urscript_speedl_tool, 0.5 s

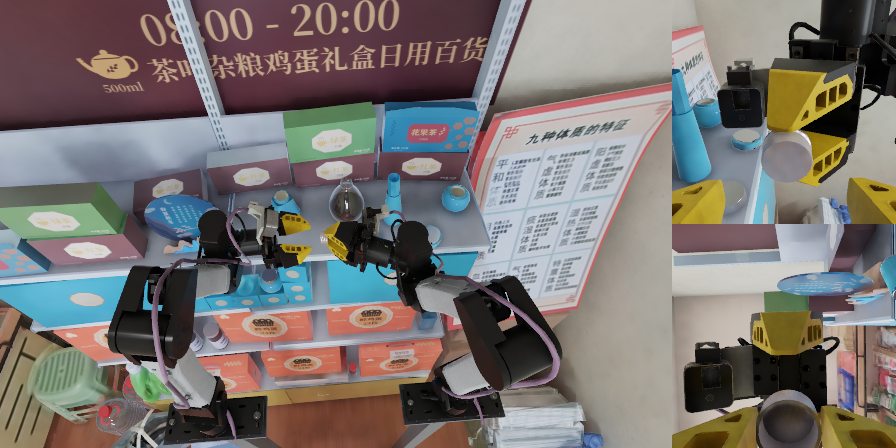R -32 702 453, -94 -1 34, -1 100 -1, 27. L -85 699 451, 100 -2 7, 7 -1 -100, 53. Camera 867, -2 82 57, 100 3 0

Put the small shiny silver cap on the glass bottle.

speedl(in_tool([-0.001, 0.000, 0.000, 0.00, -0.01, 0.00]), a=5) # right
rq_move(255) # right
speedl(in_tool([0.001, 0.000, 0.029, 0.01, 0.00, -0.01]), a=5) # left
rq_move(111) # left
